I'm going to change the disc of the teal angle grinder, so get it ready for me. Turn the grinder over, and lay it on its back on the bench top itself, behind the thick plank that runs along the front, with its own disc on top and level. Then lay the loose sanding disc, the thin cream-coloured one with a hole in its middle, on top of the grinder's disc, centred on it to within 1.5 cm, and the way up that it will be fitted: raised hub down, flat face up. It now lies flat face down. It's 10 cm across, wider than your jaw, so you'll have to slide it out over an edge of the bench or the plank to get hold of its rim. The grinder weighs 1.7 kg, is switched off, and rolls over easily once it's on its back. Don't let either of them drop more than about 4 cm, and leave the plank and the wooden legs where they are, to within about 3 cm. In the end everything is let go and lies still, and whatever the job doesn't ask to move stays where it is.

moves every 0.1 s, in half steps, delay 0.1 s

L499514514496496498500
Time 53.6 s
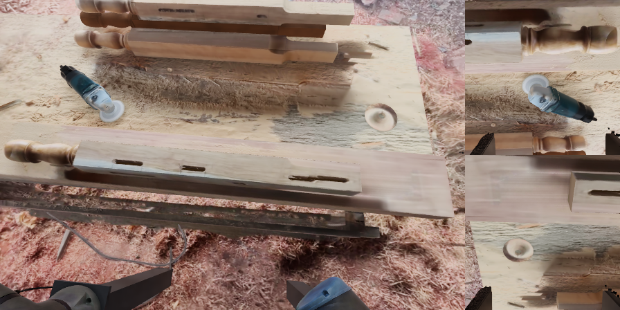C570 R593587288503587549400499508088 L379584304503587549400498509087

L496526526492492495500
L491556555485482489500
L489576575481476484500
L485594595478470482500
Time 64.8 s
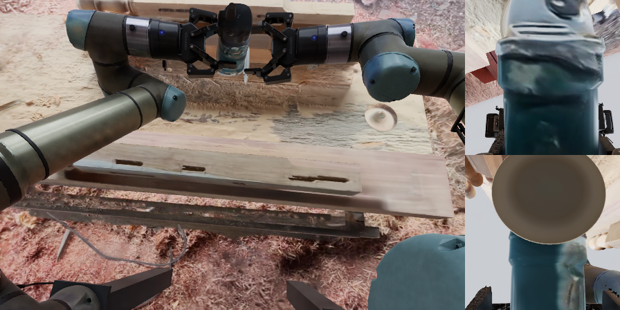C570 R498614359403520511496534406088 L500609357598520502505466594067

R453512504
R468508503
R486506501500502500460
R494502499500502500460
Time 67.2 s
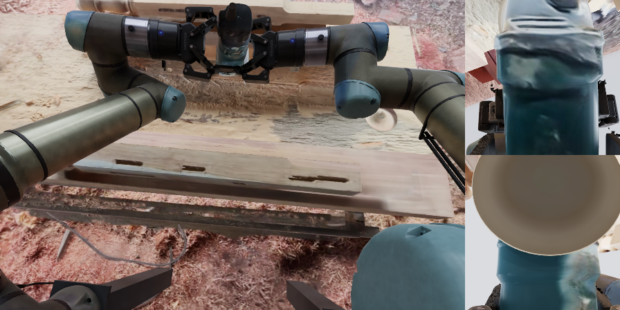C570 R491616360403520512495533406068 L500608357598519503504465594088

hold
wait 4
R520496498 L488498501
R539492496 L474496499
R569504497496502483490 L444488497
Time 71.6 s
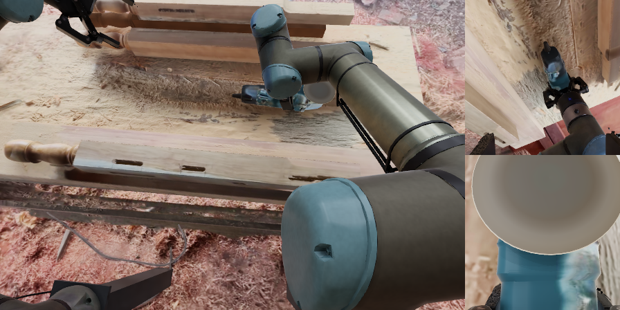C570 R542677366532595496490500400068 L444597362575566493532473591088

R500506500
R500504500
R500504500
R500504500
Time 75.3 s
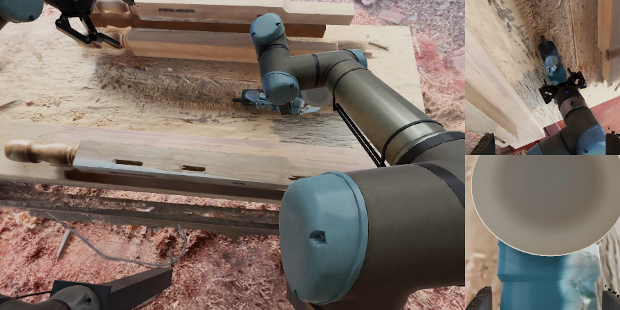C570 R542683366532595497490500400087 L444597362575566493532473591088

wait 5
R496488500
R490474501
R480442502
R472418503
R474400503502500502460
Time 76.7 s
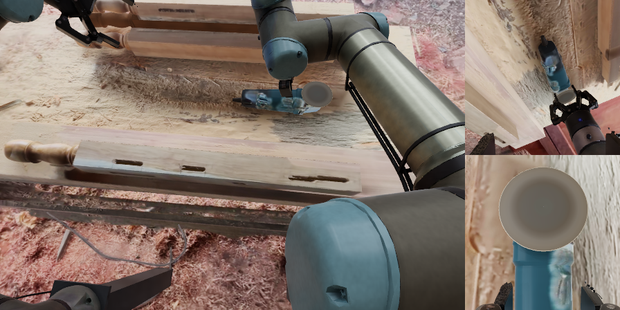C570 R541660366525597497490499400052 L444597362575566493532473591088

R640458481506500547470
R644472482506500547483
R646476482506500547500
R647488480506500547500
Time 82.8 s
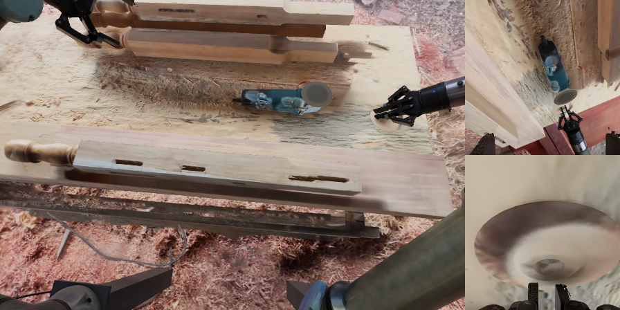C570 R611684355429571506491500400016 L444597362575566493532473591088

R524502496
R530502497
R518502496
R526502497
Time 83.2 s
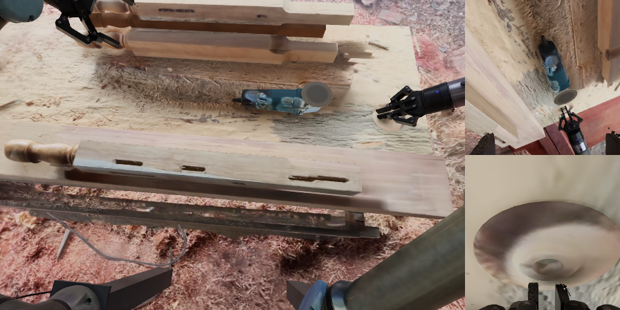C570 R613684355429570507491500400016 L444597362575566493532473591088

R520502498
R520504498
R518504498
R520502498
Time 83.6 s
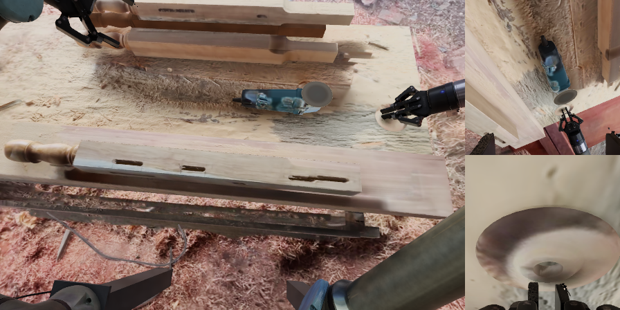C570 R616684355429571507491500400016 L444597362575566493532473591088

R524504496
R530504497
R518504496
R524504496
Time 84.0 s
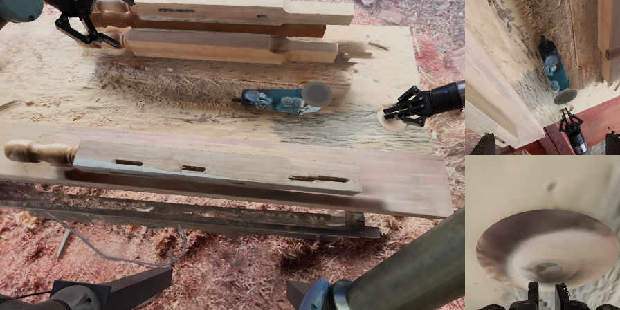C570 R618683354429570507491500400016 L444597362575566493532473591088

R530504497
R530504497
R536504497
R521506494
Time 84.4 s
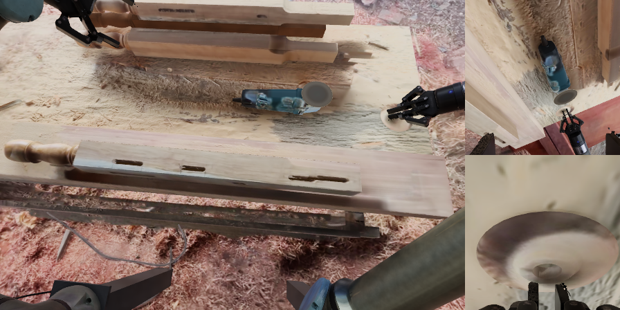C570 R621683354429570507491500400016 L444597362575566493532473591088

R524504496
R517506494
R528506499
R520506496
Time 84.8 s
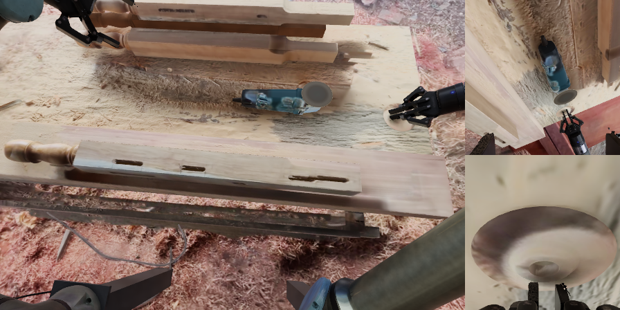C570 R622684354429570506491500400016 L444597362575566493532473591088

R528506499
R520506496
R526506499
R515506495
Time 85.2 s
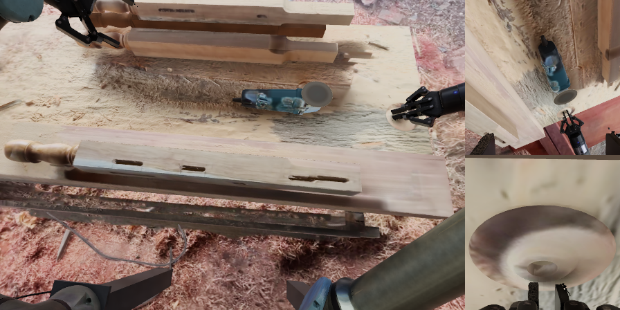C570 R624684354429570507491500400016 L444597362575566493532473591088

R518506496
R515504495
R520506498
R514504497
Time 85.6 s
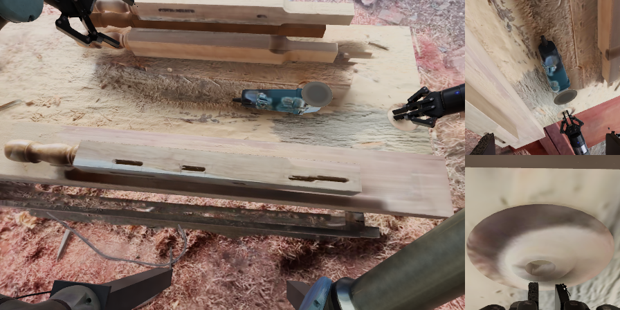C570 R626684354429570507491500400016 L444597362575566493532473591088

R512504497
R514504497
R518504498
R512502497
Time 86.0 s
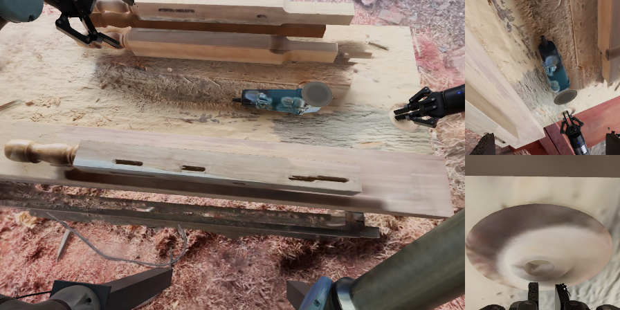C570 R627684354429571507491500400016 L444597362575566493532473591088

R512502497
R510502499
R510502499
R508502499
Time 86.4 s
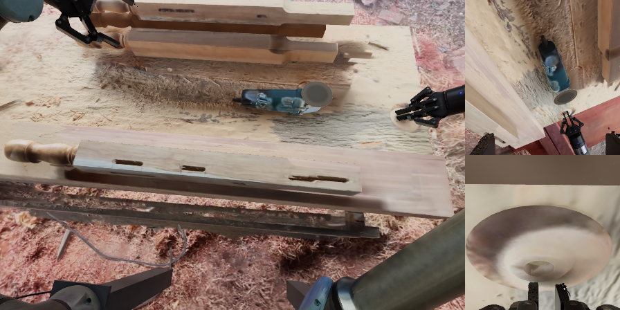C570 R628684353429571507491500400016 L444597362575566493532473591088

R508502499
R506502499
R504502498
R504502498
R500500500
hold
R500498500
R500496500
R498494500
R498494500
R498496500
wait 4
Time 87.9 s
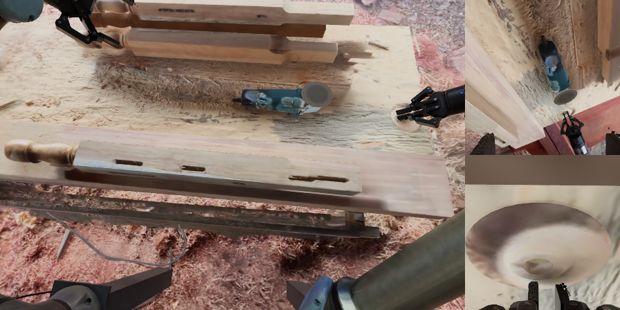C570 R628683353430571506491500400016 L444597362575566493532473591088

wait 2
R500490500
R500480500
R492488517500520500500
R485500535500540500500
R485516531500536502500
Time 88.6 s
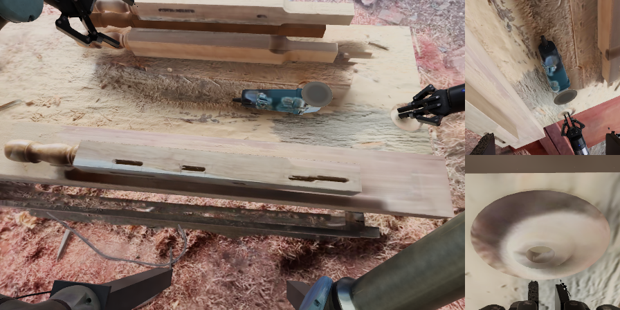C570 R627682356431571514480500402016 L444597362575566493532473591088

R497518512500516502500
R504516500
R502512498
R500506498
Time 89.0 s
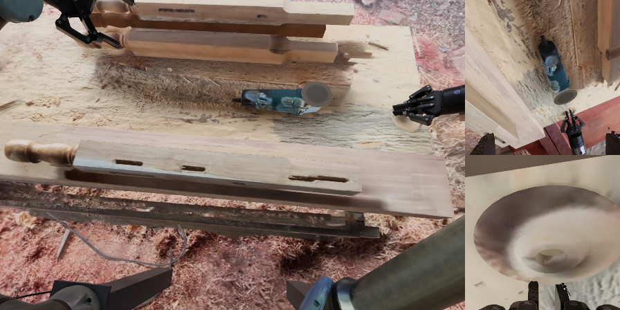C570 R626683358432571519473500404016 L444597362575566493532473591088

R500506500
R502504500
R502504500
hold
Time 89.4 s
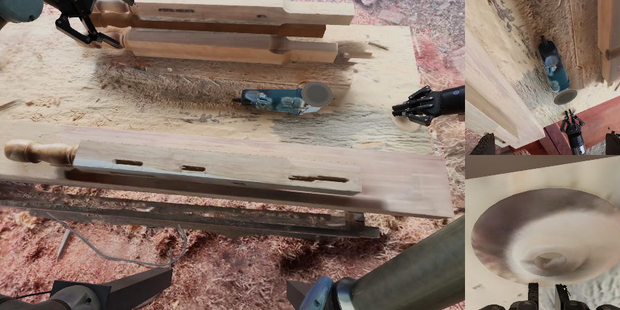C570 R626684358432571519473500404016 L444597362575566493532473591088

hold
hold
hold
R500502500
R500504500
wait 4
R504502498
R510502497
R515502495
R517502494
R517502494
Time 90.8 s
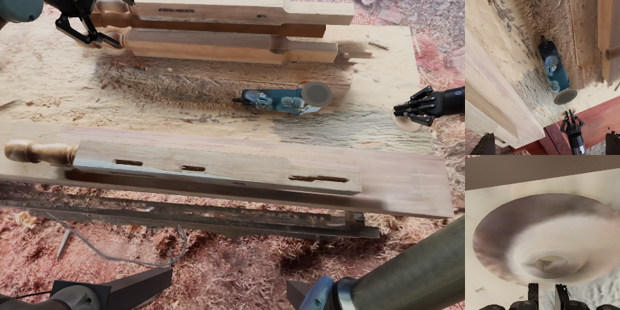C570 R627684357431570519473500404016 L444597362575566493532473591088

R517502494
R517502496
R515502493
R515502493
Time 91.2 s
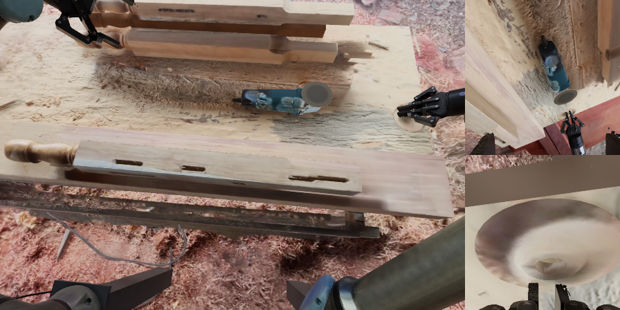C570 R630684357431570519473500404016 L444597362575566493532473591088

R515502493
R517502494
R517502496
R511504495
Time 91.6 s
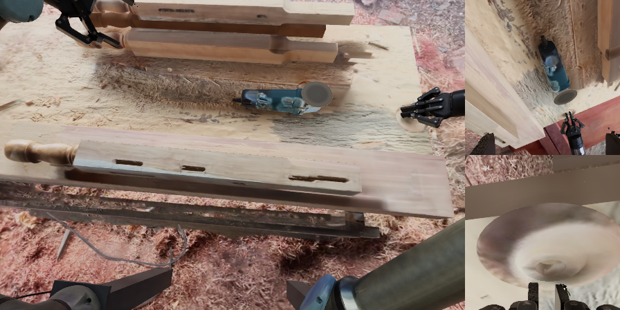C570 R632684356431570519473500404016 L444597362575566493532473591088

R511504495
R511504495
R513502495
R511502495
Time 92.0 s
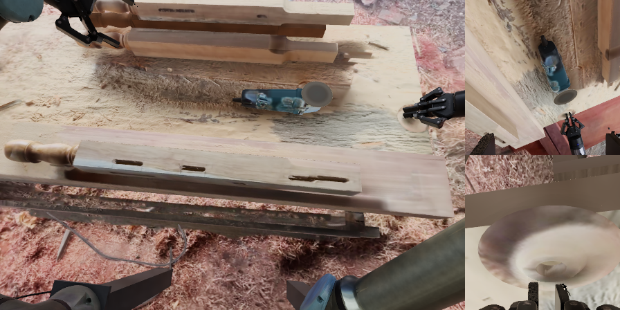C570 R634684356431570519473500404016 L444597362575566493532473591088

R511502495
R509502495
R508502497
R506504497
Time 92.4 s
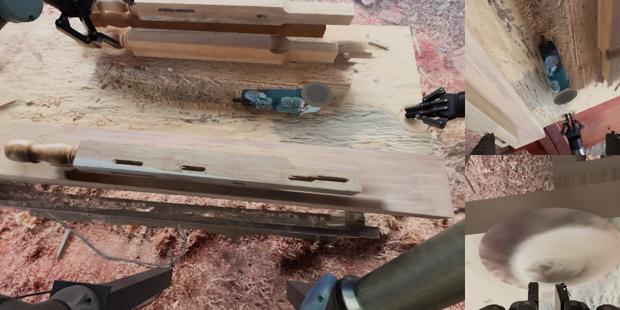C570 R635684355431570519473500404016 L444597362575566493532473591088

R506504497
R508502497
R509502495
R509502495
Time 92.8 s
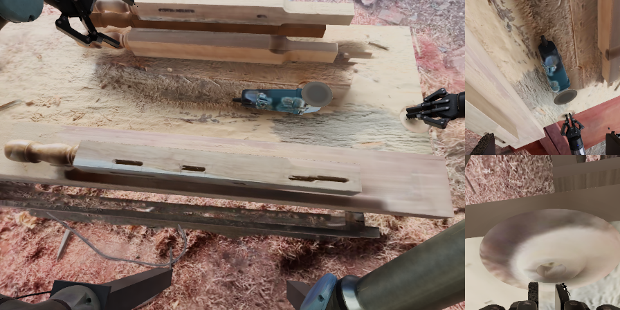C570 R636683355431570519473500404016 L444597362575566493532473591088

R504502496
R506502497
R506502497
R508502497
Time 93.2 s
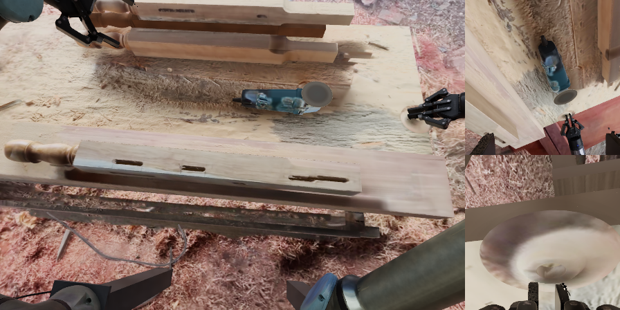C570 R637683355431570519473500404016 L444597362575566493532473591088

R506504497
R506504497
R506502497
R504502496
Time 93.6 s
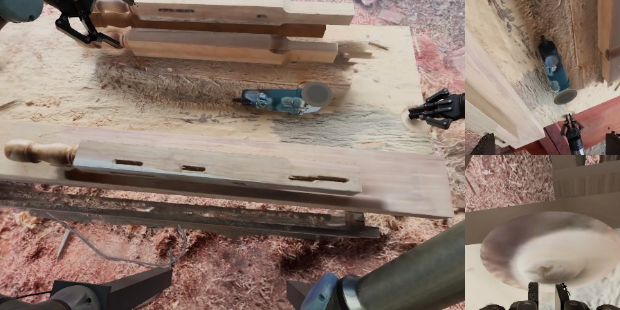C570 R638683355431570519473500404016 L444597362575566493532473591088

R502502498
hold
hold
R500500500
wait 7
R500490500
R500478500
R506454497510494497514
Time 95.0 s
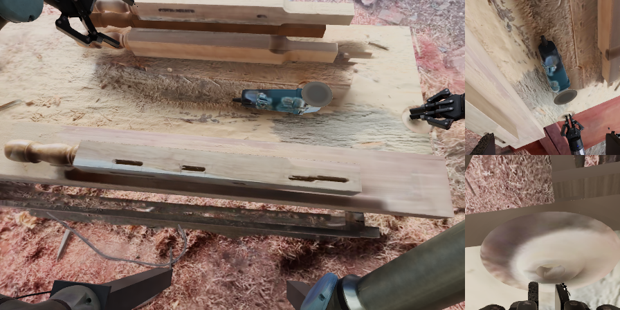C570 R638683354431570519473499404016 L444597362575566493532473591088

R517436494519490494514
R540448482546474486514
R557472471564464482500
R568490464578458479500
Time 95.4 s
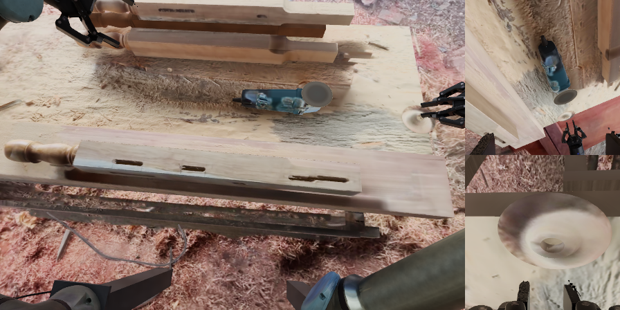C570 R643675352433570524484517403030 L444597362575566493532473591088

R566490466578462481500
R559492472577470489500
R555494475579476496500
R546498478576486503500
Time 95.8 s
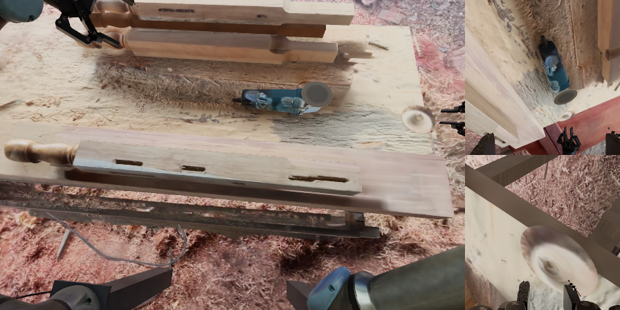C570 R655674346432560542508563423030 L444597362575566493532473591088

R542502478573490509500
R538504482569492513500
R538504482569492515500
R536504483567494514500
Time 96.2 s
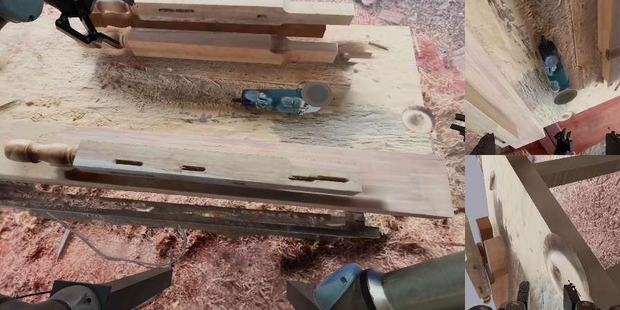C570 R663674342425528559507593464030 L444597362575566493532473591088

R536502483565494514500
R527502489549496511500
R519502492535498507500
R507502495516498504500
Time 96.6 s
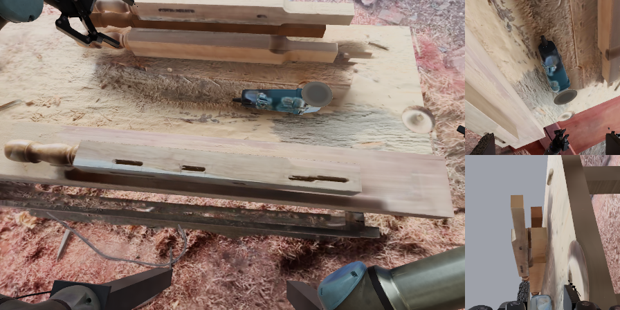C570 R668674340422502562500600497030 L444597362575566493532473591088

R504500498506500501500
hold
hold
R502496500
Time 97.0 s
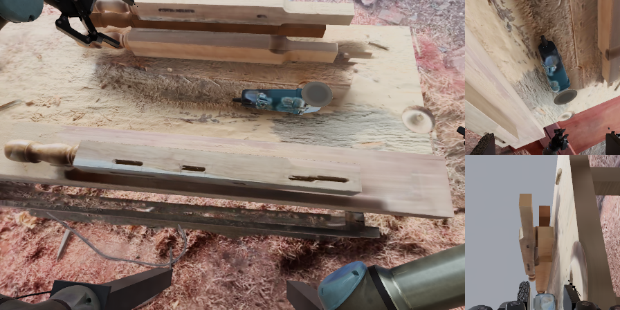C570 R668675339422500562499600500030 L444597362575566493532473591088

R502496500
hold
hold
hold
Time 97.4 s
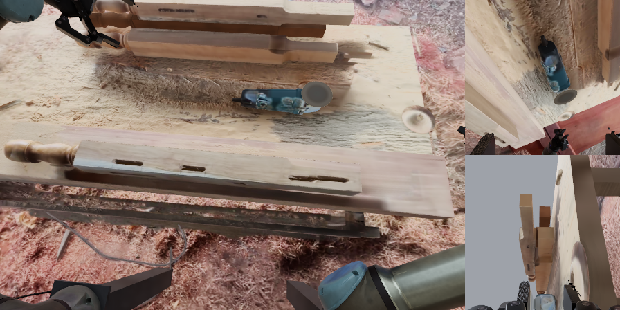C570 R668675339422500562500600500030 L444597362575566493532473591088

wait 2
R498510502
R496520502
R491546507
R485566511
R474560520
R467540525
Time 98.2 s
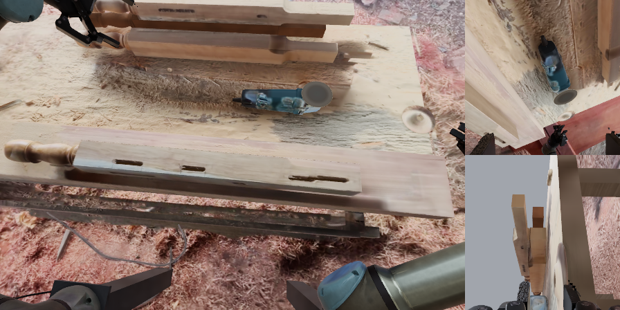C570 R667683341422500562500600500030 L444597362575566493532473591088

R463520529
R463512529
R463506527
R465502527
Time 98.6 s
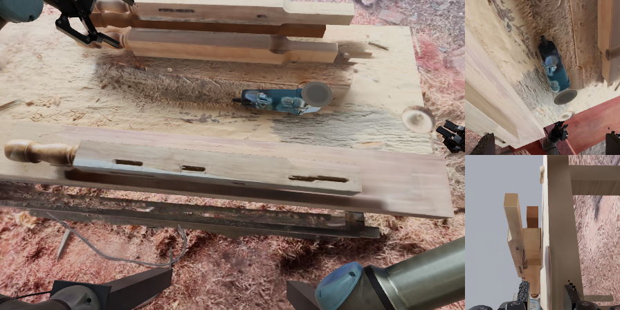C570 R661686345422500562500600500030 L444597362575566493532473591088

R474500520
R481500514
R489500507500498500470
R496500504500498500470
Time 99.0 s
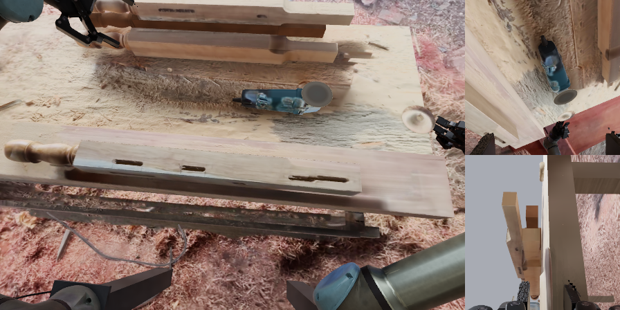C570 R657686348422500562500600500030 L444597362575566493532473591088

R498500502500500500471
R498504500500500500485
R498504500500500500495
R500500500500500500495
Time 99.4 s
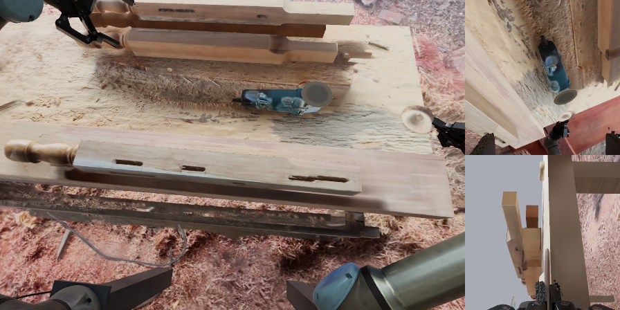C570 R657686349422500562500600500005 L444597362575566493532473591088

R498502500500500500495
hold
hold
hold
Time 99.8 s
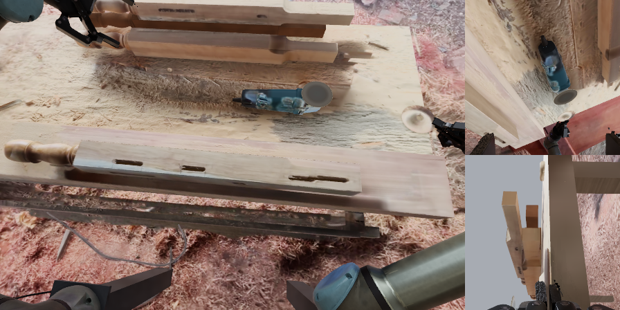C570 R656686349422500562500600500005 L444597362575566493532473591088

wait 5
R500486500
R500472500
R498438500
R498414502498500502495
R480394504479500514495
R461390506459500526495
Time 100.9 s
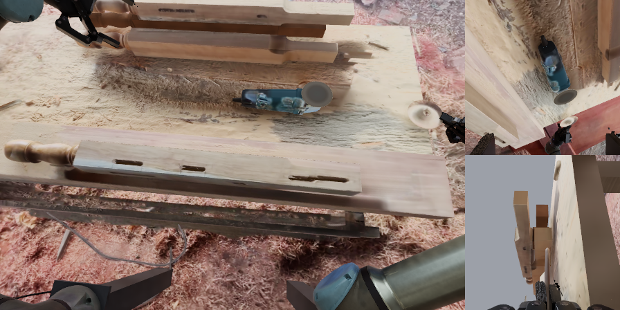C570 R656675349422500562499600498005 L444597362575566493532473591088

R435406510436500542495
R424422513425500549495
R414438514416500554495
R416438512414502554495
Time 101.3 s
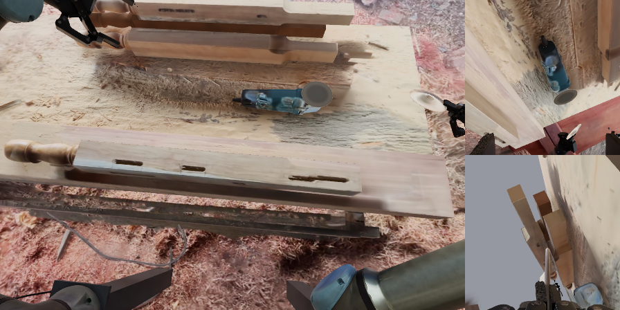C570 R644659350421504561474588460005 L444597362575566493532473591088

R416446512414504554495
R416450512414504554495
R416456512414506554495
R416460512415506552495
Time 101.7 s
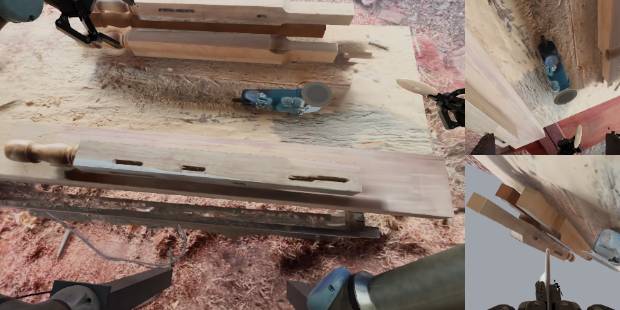C570 R629650353420509559449540424005 L444597362575566493532473591088

R416468512415508552495
R416472514415508550495
R416478512413510550495
R416482512413512550495
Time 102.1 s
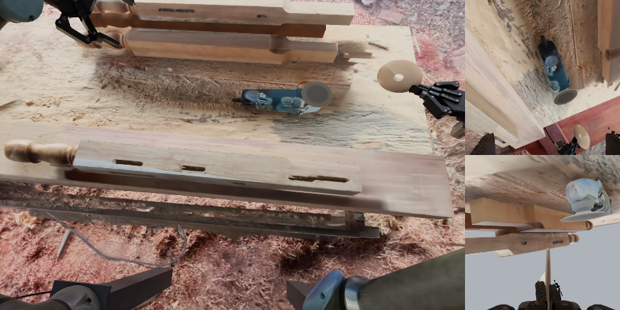C570 R613645355418514556442478421005 L444597362575566493532473591088

R414490512413514550495
R416494514413514548495
R416500512413514548495
R416504512411516546495
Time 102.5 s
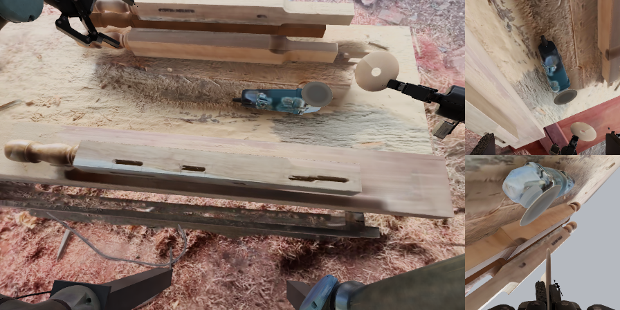C570 R598643357417519553453424455005 L444597362575566493532473591088

R419508510415516544495
R421508510418516542495
R439508508436512534495
R457504506456508522495
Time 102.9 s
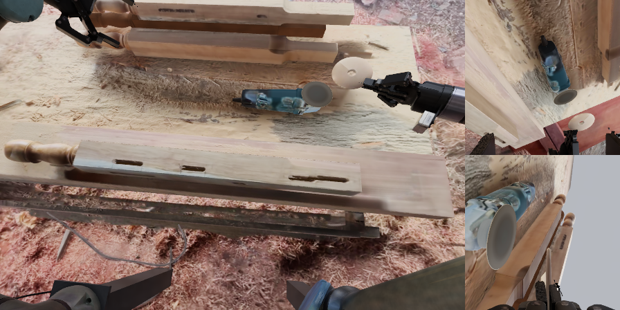C570 R583645359416524550476403505005 L444597362575566493532473591088

R482500502481504510495
R492500501492502503495
hold
hold
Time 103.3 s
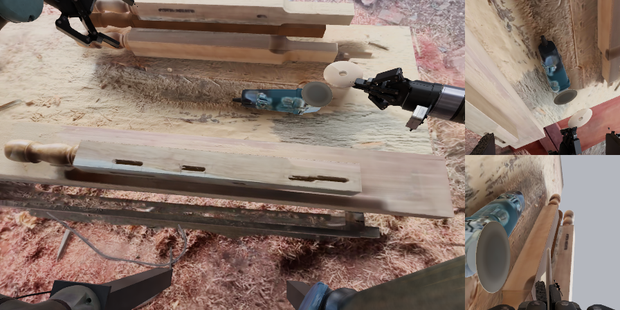C570 R580645359416525548483403520005 L444597362575566493532473591088

hold
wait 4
R492506497
R486512497
R469528493
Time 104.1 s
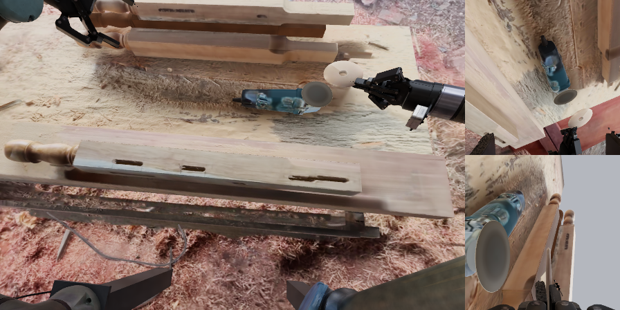C570 R579646359416525548482404520005 L444597362575566493532473591088

R459536490
R447548487
R447550487
R457548490
